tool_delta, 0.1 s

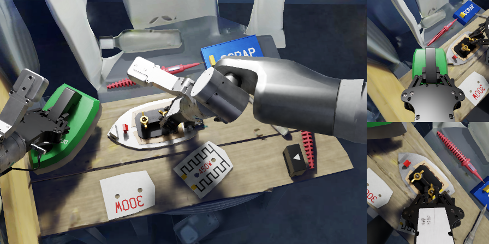R -34 1004 364, -38 90 20, 47 0 88, 16. L -243 928 332, 33 71 62, 89 0 -46, 22. Camera 1119, 0 95 33, 100 0 0

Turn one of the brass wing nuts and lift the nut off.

R498503499507499485484 L500500500500500500478
